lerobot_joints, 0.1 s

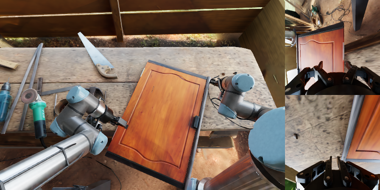R joints 67 -68 122 -175 -89 -1, 615 -469 59, 47 -18 -86, 37 93 0, 22. L joints 56 -80 132 -148 -120 -14, 368 115 54, -19 -47 -86, 32 80 -50, 88. Camera 178 -1 814, 44 0 -90, -1 -100 0
{"right_j1.pos": 67.4, "right_j2.pos": -67.7, "right_j3.pos": 122.2, "right_j4.pos": -174.7, "right_j5.pos": -89.4, "right_j6.pos": -0.8, "right_grip.pos": 25, "left_j1.pos": 56.2, "left_j2.pos": -79.7, "left_j3.pos": 131.8, "left_j4.pos": -148.4, "left_j5.pos": -119.6, "left_j6.pos": -13.7, "left_grip.pos": 100}

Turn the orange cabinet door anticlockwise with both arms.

{"right_j1.pos": 67.9, "right_j2.pos": -65.0, "right_j3.pos": 122.5, "right_j4.pos": -177.3, "right_j5.pos": -89.5, "right_j6.pos": -0.4, "right_grip.pos": 0, "left_j1.pos": 56.2, "left_j2.pos": -78.1, "left_j3.pos": 132.5, "left_j4.pos": -151.2, "left_j5.pos": -119.6, "left_j6.pos": -14.1, "left_grip.pos": 100}
